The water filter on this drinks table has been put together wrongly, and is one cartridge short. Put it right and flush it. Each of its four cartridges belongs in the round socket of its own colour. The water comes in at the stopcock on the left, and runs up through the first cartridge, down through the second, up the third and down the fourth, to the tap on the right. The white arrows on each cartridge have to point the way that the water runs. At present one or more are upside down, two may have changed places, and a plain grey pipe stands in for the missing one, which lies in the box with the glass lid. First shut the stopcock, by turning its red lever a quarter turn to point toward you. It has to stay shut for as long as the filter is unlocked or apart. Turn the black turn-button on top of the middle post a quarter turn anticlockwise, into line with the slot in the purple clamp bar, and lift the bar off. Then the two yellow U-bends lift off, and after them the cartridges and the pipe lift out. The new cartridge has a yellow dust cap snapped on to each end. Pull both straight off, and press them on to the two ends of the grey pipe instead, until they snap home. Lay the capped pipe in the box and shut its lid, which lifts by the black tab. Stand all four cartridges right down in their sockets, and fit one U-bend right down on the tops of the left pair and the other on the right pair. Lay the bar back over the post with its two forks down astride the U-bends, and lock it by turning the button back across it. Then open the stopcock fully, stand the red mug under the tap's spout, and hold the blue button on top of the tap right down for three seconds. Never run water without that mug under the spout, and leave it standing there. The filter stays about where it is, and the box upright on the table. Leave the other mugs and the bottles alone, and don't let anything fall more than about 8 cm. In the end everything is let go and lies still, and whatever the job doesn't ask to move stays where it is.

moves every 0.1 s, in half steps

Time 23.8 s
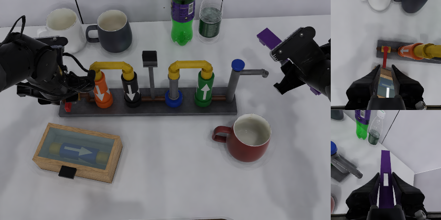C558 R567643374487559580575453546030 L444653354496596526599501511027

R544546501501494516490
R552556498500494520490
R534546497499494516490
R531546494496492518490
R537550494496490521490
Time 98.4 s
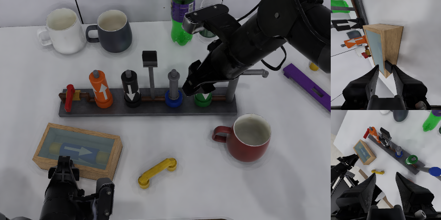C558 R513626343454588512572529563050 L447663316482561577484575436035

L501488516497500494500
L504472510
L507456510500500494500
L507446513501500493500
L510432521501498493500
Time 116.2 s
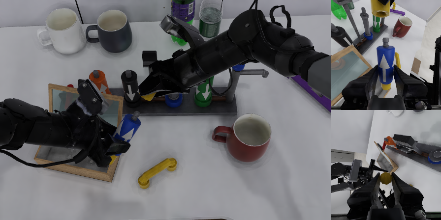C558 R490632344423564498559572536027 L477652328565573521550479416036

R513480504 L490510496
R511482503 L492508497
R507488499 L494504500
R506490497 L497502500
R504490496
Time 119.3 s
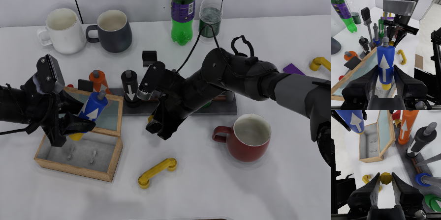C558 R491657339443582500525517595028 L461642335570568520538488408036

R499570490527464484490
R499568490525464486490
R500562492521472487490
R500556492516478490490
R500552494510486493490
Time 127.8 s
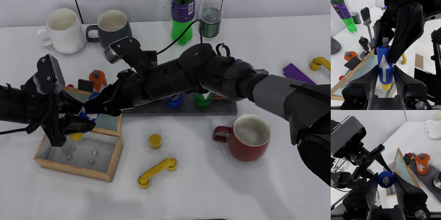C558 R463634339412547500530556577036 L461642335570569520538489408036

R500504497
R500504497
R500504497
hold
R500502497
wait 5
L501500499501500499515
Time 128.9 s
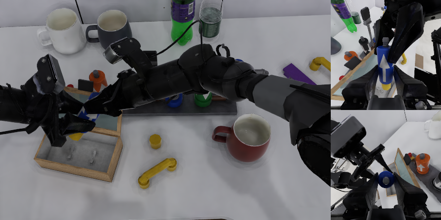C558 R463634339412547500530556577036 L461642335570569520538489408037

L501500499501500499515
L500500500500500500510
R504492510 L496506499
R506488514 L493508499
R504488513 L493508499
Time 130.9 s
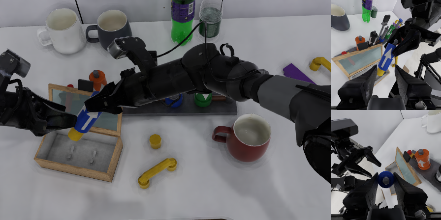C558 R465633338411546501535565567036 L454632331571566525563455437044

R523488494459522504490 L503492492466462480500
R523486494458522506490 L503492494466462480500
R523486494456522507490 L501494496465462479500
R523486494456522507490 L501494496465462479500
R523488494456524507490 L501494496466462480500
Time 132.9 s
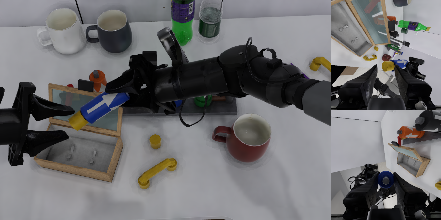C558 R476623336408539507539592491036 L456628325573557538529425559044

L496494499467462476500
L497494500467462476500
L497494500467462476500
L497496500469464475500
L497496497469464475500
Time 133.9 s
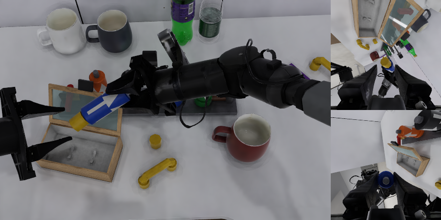C558 R476624336408539507538592491036 L455625323569553549473457586044

L497496500470466473500
L499498499473470476500
L499498499477472477500
L499498499482478482500
L499498501484482484500
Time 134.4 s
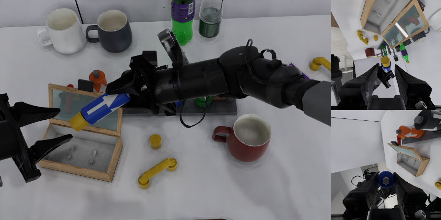C558 R476624336408539507538592491036 L455625322567552553453476585044

L499500501490488490500
L499500501494492494500
L500502500497496497500
L501502501
hold
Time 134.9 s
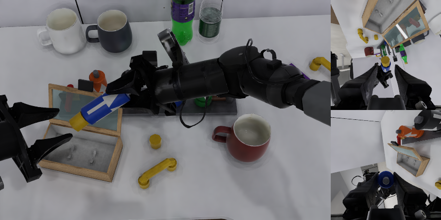C558 R476624336408539507538592491036 L455625322567552553450479584044

hold
hold
hold
hold
L510512507497498497500
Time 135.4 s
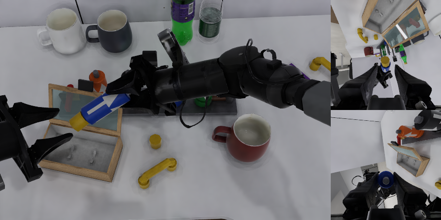C558 R476624336408539507538592491036 L455625322567551554449479583044

L521524515
L526528520
L526528523499498499500
L523526523
L523524523
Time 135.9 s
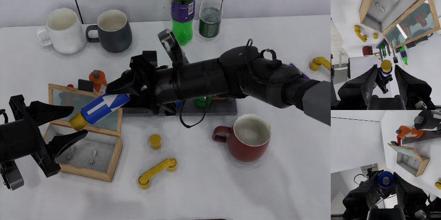C558 R476624336408539507538592491036 L460629326567550554447481583044

L513516516
L506510508
L503506503
L501504501
L501504501
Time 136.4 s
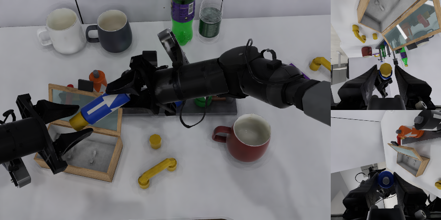C558 R476624336408539507538592491036 L461630327567551555446482582044

L500506500
L500504500500502503469
L500502500501502501469
L500500500501500501483
L500500500501500501486
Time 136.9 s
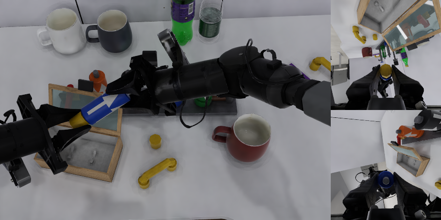C558 R476624336408539507538592491036 L461631327567551554447481583027

L500500500500500500486
L500500500500500500486
R509496506 L489504494
R516494510 L477508489
R516494510 L480508489
R520494511 L477510486
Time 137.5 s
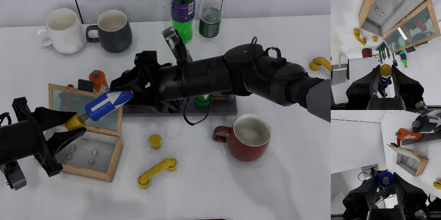C558 R478623338408539508538592490036 L459633327566552554446482582027

R516492507 L480504486
R514494506 L483502483
R511496506 L491498486
R511496506 L493496487
R511496506 L491496486
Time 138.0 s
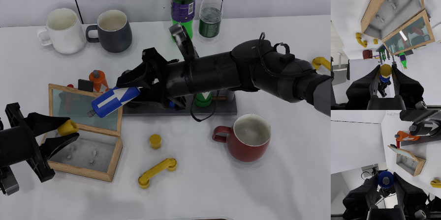C558 R481622339408538507538592490036 L455634325566552554446482582027

R513494507 L489498486
R513494507 L489498486
R509494506 L494496489
R504496504 L499494490
L503494492
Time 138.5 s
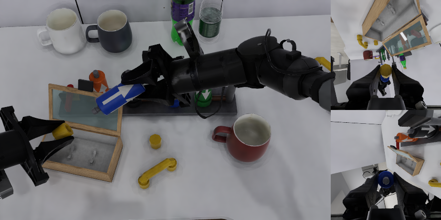C558 R482621339408538507538592490036 L453635324566552554446482583027

L503494494
L503494494
L503494494
L503494494
L501496496
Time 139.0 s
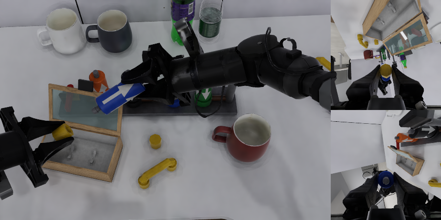C558 R482621340408539507538592490036 L453634323567551554447481583027

hold
hold
hold
hold
R511506497510498496490 L507500504500506506490
R524510493518496493490 L513500510501512513490
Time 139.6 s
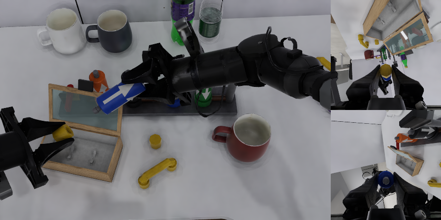C558 R483621340408539507539592493036 L454634323567552553450480584027

R540516486530492490490 L518496518506518520490
R551522483538490487490 L521496527507522527490
R559526480544488484490 L524498532509524531490
R564528479548488483490 L527500535510526532490
R564528479548488483490 L528502537513526535490
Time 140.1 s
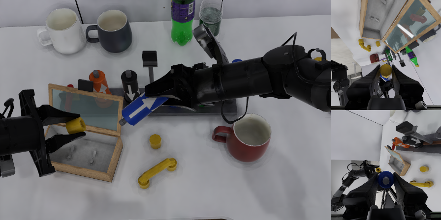C558 R494624336411544511545587520036 L460632326566561543471467590027

R565528480548488480490 L530500538513526535490
R564528481548490480490 L531500539516526535490
R566528481548490480490 L533502541516526535490
R565530480547490479490 L534502542519526535490
R565530480548488477490 L534500542520526534490
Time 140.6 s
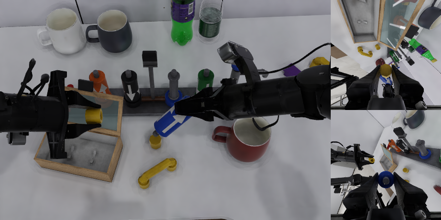C558 R507628332415549519551570550036 L467632332559572535501455589027

R565530480547488476490 L537500542521526532490
R565530480547490476490 L538500544523526534490
R565528480547490476490 L541500544524526532490
R565528480545490474490 L543500545524526532490
R559526483540492477490 L543498545526526531490
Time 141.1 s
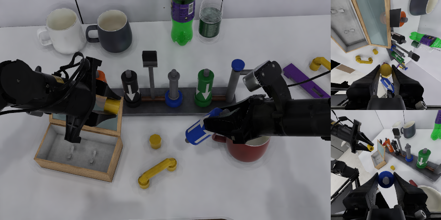C558 R520631328420553529554542572036 L475633337549580534530448580027

R554526483535494479490 L545498545526526531490
R542522486528496483490 L545498545527526530490
R534518489524496484490 L548498545527526530490
R520514494514498491490 L550498544527526530490
R510510499506500494490 L551498542527526530490
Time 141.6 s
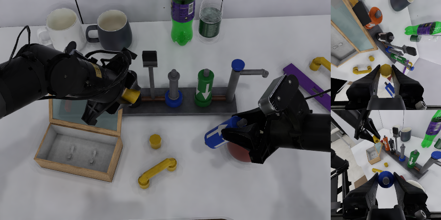C558 R527633325424554535554523581036 L483634345537584538556447563027

R504510499 L550498538527526532490
R503508500 L548500537526526534490
R503508500 L550502535526524534490
R501508499 L550502535526522534490
R501508499 L550502535526522534490
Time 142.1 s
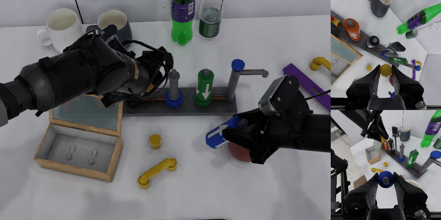C558 R528634326425555536555523580036 L492634351523585547578455543027

R501506499 L548502537526520534490
L545502537527520535490
L544502535527518535490
L541502535528516537490
L540502537528514537490
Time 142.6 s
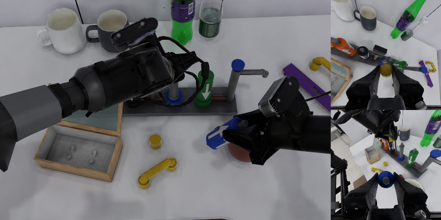C558 R528634326425555536555523580036 L499636358508580559593472526027

L533500538527514538490
L527500538526512537490
L520500528520508525490
L516500524516506521490
L514500523516506518490
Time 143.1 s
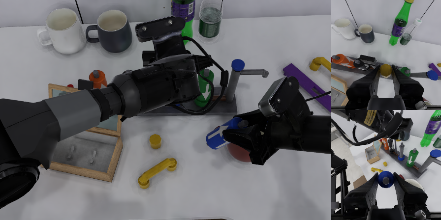C558 R528634326425555536555523580036 L501636364495572569598489517027

L514498523516506518490
L514498517511506514490
L513504513510504510490
L513508510509504508490
L513512510507504507490
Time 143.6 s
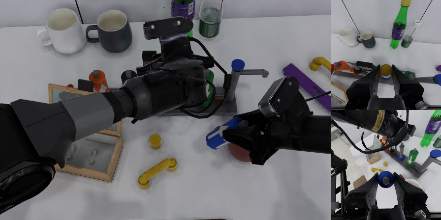C558 R528634326425555536555523580036 L501637367490567574599498515027

L513510507506502506490
L513506504
L514500503
L516498501
L516498501
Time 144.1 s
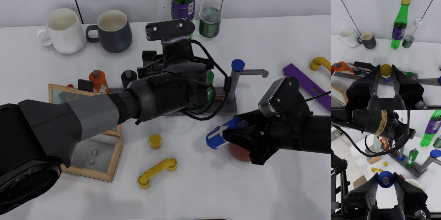C558 R528634326425555536555523580036 L501638368488566575599500516027

L516500499
L513500499
L508500500
L504500501
hold
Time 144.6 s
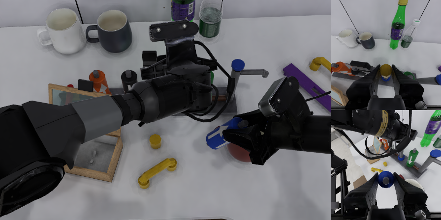C558 R528634326425555536555523580036 L503639368489565575599500515027

hold
L501506499
L500510497
L499516496
L499516496
L499514496
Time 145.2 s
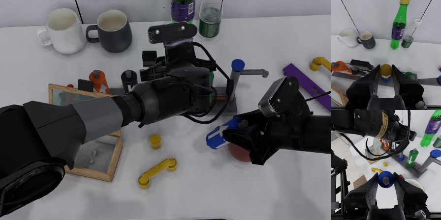C558 R528634326425555536555523580036 L502639368488564576599499516027

L501508496
L501508496
L501508496
L500508497
L500506497
L500504497
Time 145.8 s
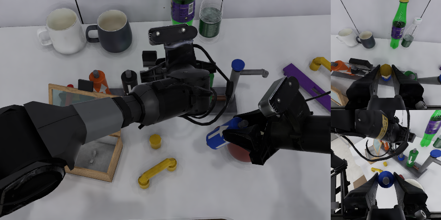C558 R528634326425555536555523580036 L502640368488565575599500515027

hold
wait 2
L500504500
L500508500
L500514500
L500520503
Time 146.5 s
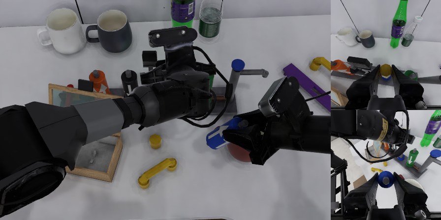C558 R528634326425555536555523580036 L502642367489565575599500515027

L500518503
L500518503
L497518503
L497522503
L496524501
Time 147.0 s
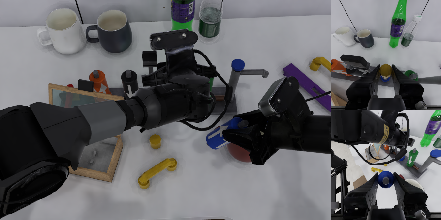C558 R528634326425555536555523580036 L503644368490564576599499514027

L494522500
L494518500
L496512501
L496506501
L496506501
L496506501
L497504500
L497504500
L499504501
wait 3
L501490499
L503478497
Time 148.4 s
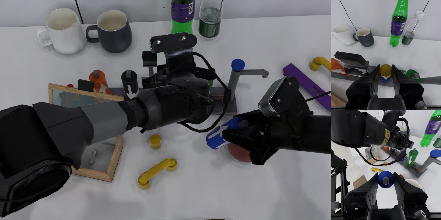C558 R528634326425555536555523580036 L503646368490565576599499514027

L501470499501500499490
L501460499
L500450500
L500440500
L499442501
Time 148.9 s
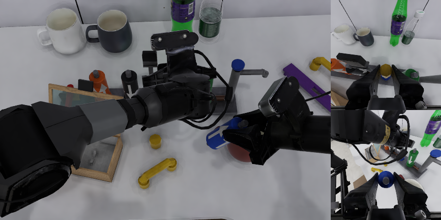C558 R528634326425555536555523580036 L503644367489566574599500514027

L499446501
L499454501506500497490
L500458500506500497490
L501458501506500497490
L500458503506500497490
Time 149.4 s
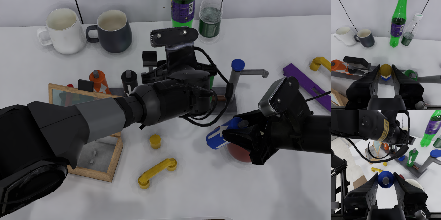C558 R528634326425555536555523580036 L503641368489566575599500514027

L501466501
L501480499
L501492499
hold
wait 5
L501494482494506497490
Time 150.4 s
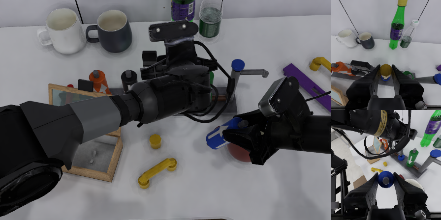C558 R528634326425555536555523580036 L503638367490565576599499514027

L503488463490514496490
R489504517499496493490 L486488443484516490490
R477508534496492487490 L470492434479516487490
R479508538496492487490 L470498445482512487490
R473512550496490484490 L459506448482504485490
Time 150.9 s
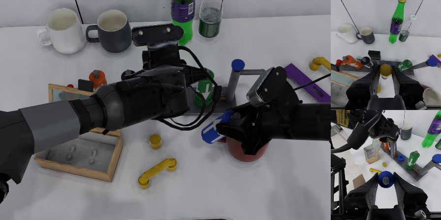C558 R525635330426559532553521582036 L498633357500572569600494506027

R466514557497488480490 L446514449482498482490
R461516565497486477490 L438518446480494480490
R459518569499488476490 L436518448480490480490
R459520572500488475490 L438518449482488479490
R456520575500488475490 L438520449480486477490
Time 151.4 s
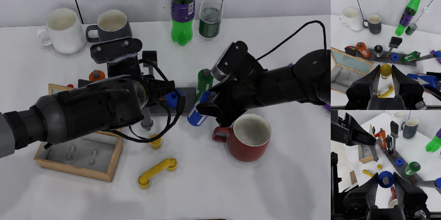C558 R516639343433570523547515587036 L485635346505580560598485512027

R470512552501492482490 L460516466486490483490
R470512552501494482490 L466516469489490483490
R465514558504492479490 L466516469490490484490
R459516567504492476490 L462516465489488483490
R470512547503494483490 L472514475490490487490
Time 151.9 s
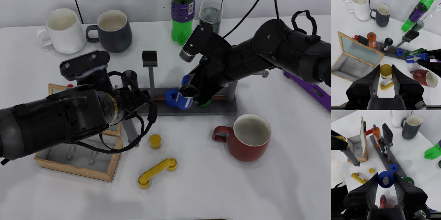C558 R509643355442579520543508590036 L476636339509583555595477520027

R476510538504496484490 L479512482491492489490
R477508537504496484490 L484512484493492490490
R476506538506496486490 L484512484494494492490
R479506535504498487490 L487510487494494492490
R485504530504498490490 L490510490496496493490
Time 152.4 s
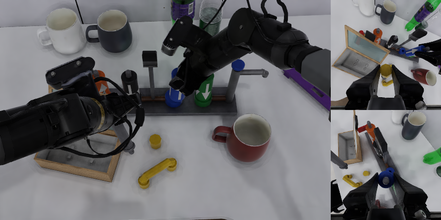C558 R504645362449584519540504592036 L473637335510584553593474525027

R490500521504500493490 L493510493496496493490
R492502517504500496490 L496510496497498494490
R492502517504500496490 L500508497
R492504517504500496490 L501508499
R492506517506500494490 L501508499
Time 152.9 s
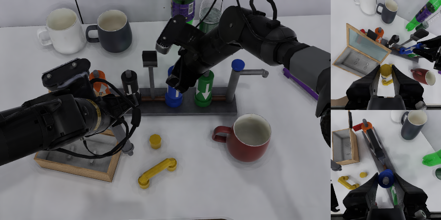C558 R503647364451585519539502592036 L472637335511585552593472526027

R492506517506500494490 L500508500
R493502516504500496490 L500506500
R496498513 L500504500
R497494508
R499492507
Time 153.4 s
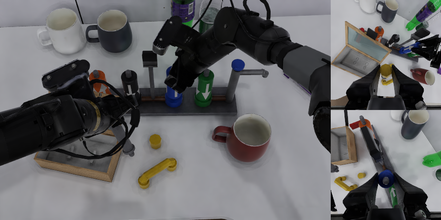C558 R502649365453586519538501592036 L472638335512585552592471526027

R499492507
R499492507
R499494507
R499496504
hold
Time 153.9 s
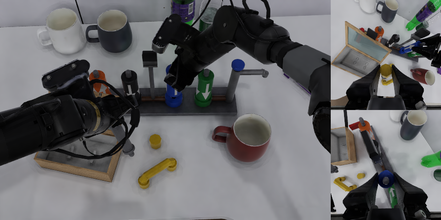C558 R502648366453586520539500592036 L472638335512585552592471526027

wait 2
R500506503
R503510503
R504514504
R503512503
R504512501
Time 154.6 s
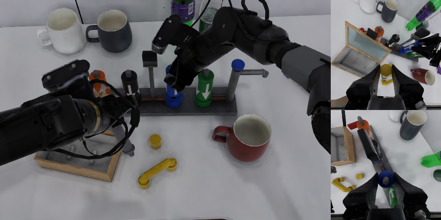C558 R502649367453586521539499592036 L472638335512585552592471526027

R503508500
R503508500
R503506500
R503506500
R503506500
R501504499
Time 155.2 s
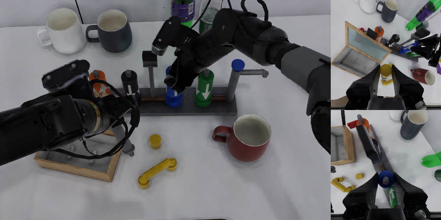C558 R502650366453586520539499592036 L472638335512585552592471526027

hold
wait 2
R501502501
R501506501
R501512501
R501518501
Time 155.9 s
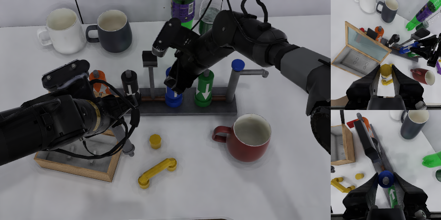C558 R502651366453586520539499592036 L472638335512585552592471526027

R501514501
R500514500
R499516501
R499516501
R499512501
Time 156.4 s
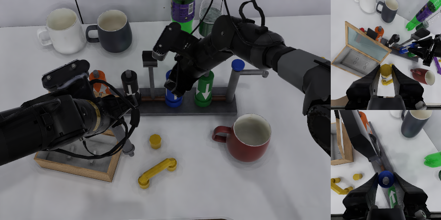C558 R502654367453586520539499592036 L472638335512585552592471526027

R500506500
hold
R500504500
hold
R500504500
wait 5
R500502500500500500515
R500502500500500500515
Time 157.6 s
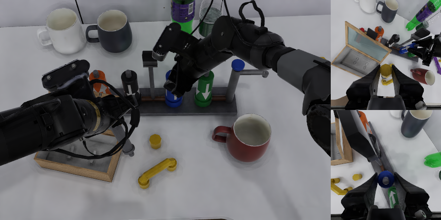C558 R502654367453586521539499592044 L472638335512585552592471526027

R500502500499500501510
hold
R501500496
R501500496
R501500496
hold
R513478493
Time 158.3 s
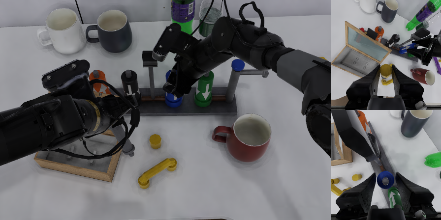C558 R502655367452585521539500592049 L472638335512585552592471526027

R524458487
R528444480501498499500
R530438479
R521458459506490500493
R515480439506484500493
